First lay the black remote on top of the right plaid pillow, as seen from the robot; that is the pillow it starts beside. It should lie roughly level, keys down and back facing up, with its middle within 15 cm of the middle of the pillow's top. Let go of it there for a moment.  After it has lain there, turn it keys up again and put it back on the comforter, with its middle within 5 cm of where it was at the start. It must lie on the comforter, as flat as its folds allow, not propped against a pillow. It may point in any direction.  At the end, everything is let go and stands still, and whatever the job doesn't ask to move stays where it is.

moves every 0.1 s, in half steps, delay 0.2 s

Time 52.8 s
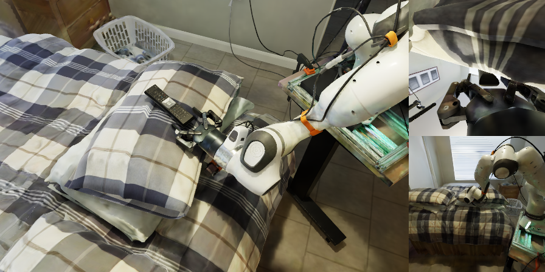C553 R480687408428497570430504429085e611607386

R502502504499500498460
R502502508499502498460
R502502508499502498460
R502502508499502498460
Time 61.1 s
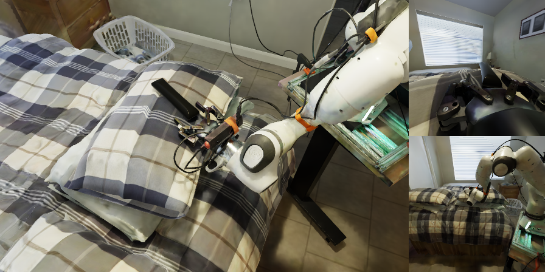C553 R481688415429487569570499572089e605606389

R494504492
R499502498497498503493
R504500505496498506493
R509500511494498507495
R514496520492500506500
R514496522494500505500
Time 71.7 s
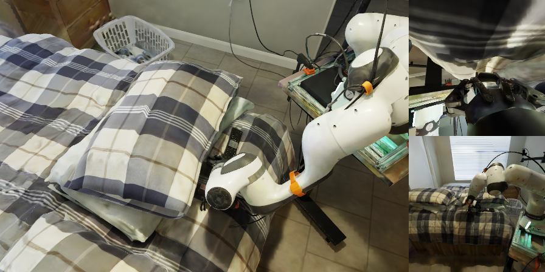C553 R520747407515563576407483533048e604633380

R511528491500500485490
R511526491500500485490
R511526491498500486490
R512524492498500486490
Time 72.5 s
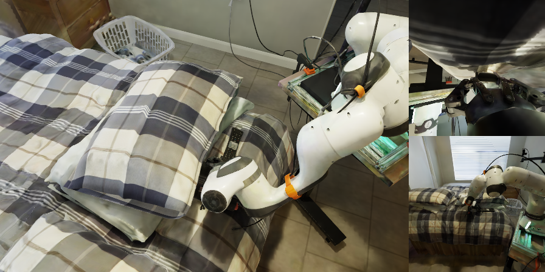C553 R521751406519562576406489533048e602636381

R506502493
R506502493
R506502493
R506500493498500501515
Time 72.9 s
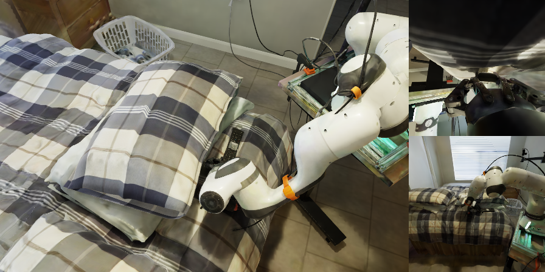C553 R521751406520562576406490533048e601637381

R506498493498500501515
R506496493498500501515
R509498491498500501509
R512484479
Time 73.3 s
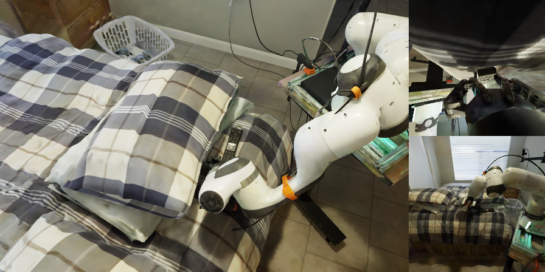C553 R520750407520562576406489533062e600637381

R513468466
R522450446
R531434433
R546416422
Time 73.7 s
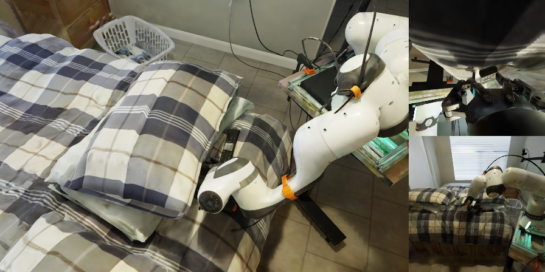C553 R520749404521563575406490533063e601636381

R556402420
R566386424502500505526
R572376432503502507526
R575366444503502507523
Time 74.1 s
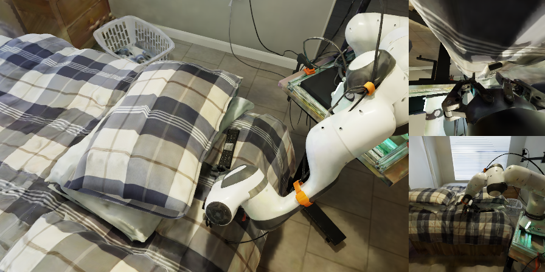C553 R528741390521563575406493532066e606631380

R580362454506502508514
R558394482506502508505
R536428506506502508500
R512458527506502508500
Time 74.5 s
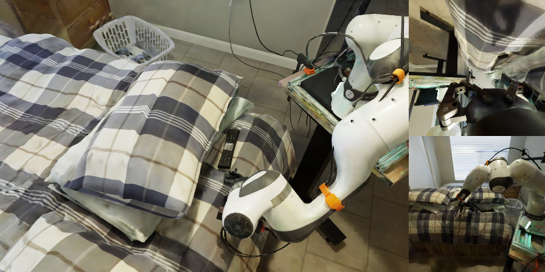C553 R539725377522564574406494533089e613623378

R500472539509502509500
R496476539509500509500
R495476533507500510500
R497478523504500509500
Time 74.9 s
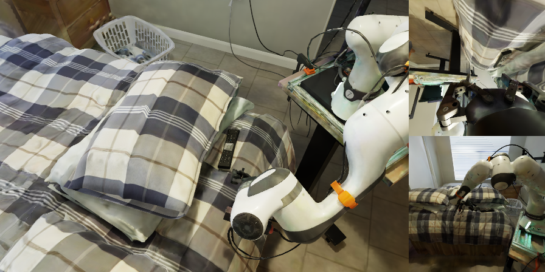C553 R541722378522563574406494533089e616619379

R501486513501500506500
R503494507
R502500505
R500504504
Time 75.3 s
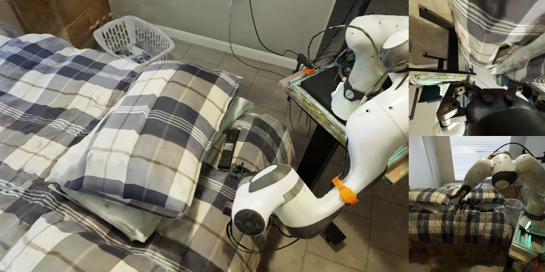C553 R541719380520563575406490533089e617617379

R497506503
R496504500
R495502498
R495502498
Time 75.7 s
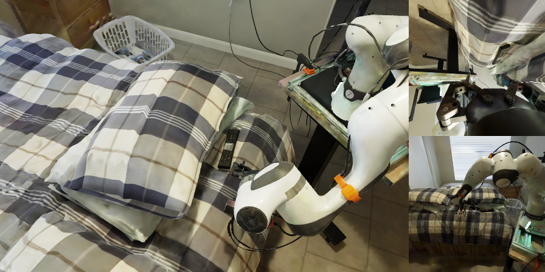C553 R541720381520563575406490533089e618616379

R495502498
R495502498
R497502497
R497502497
R497502497
R497502497
R497502497
R497502497
R497502497
R497502499
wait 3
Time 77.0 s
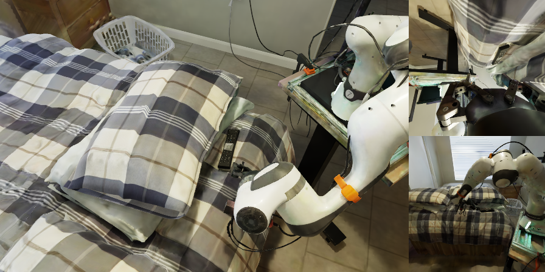C553 R541720381519563575406489533089e618616379

hold
hold
hold
hold
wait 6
